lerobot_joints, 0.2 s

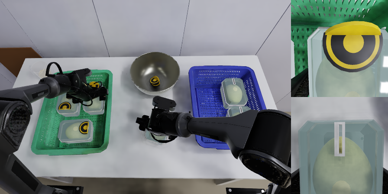R joints 57 113 -65 -25 41 92, 249 -13 52, 27 0 -96, -28 -96 -8, 82. L joints -5 109 -58 -10 28 -2, 376 252 60, 25 -9 -97, 7 -99 11, 82. Camera 1 5 728, 50 4 -87, 2 -100 -4
{"right_j1.pos": 57.2, "right_j2.pos": 113.2, "right_j3.pos": -65.5, "right_j4.pos": -25.2, "right_j5.pos": 41.4, "right_j6.pos": 92.4, "right_grip.pos": 82, "left_j1.pos": -5.4, "left_j2.pos": 108.5, "left_j3.pos": -58.1, "left_j4.pos": -10.1, "left_j5.pos": 27.6, "left_j6.pos": -2.1, "left_grip.pos": 82}

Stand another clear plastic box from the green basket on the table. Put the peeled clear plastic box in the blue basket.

{"right_j1.pos": 56.9, "right_j2.pos": 112.3, "right_j3.pos": -65.8, "right_j4.pos": -24.4, "right_j5.pos": 41.9, "right_j6.pos": 91.3, "right_grip.pos": 68, "left_j1.pos": -5.5, "left_j2.pos": 107.8, "left_j3.pos": -58.3, "left_j4.pos": -9.5, "left_j5.pos": 28.7, "left_j6.pos": -2.7, "left_grip.pos": 68}
